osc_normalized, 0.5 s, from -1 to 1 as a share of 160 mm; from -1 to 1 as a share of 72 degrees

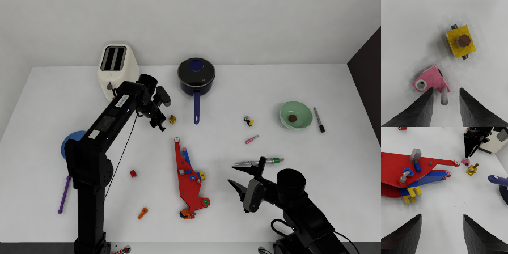R 222 -130 128, 51 74 -44, 82 -28 49, 42. L 467 130 42, 13 -23 -96, -86 -50 1, 23. Camera 56 -1 805, 44 1 -90, 0 -100 -1

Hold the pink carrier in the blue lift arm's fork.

[0.000, 0.000, 0.000, 0.000, 0.000, 0.000, 0.03, 0.000, -0.006, -0.005, 0.000, -0.001, 0.004, 1.00]
